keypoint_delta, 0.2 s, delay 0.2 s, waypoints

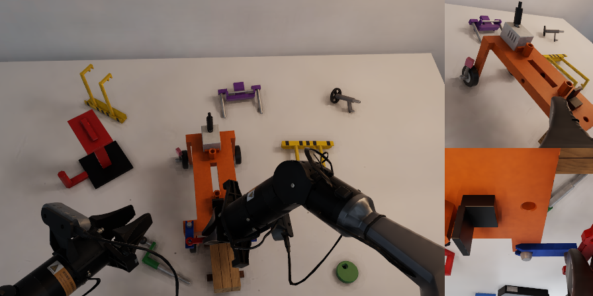R -19 672 245, -58 81 -6, 10 0 -99, 8. L -138 607 254, 61 29 74, 78 -37 -50, 35. Camera 813, 0 84 54, 100 0 0

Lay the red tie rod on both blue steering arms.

R500510500503501491501501508 L501499500500501500500502499
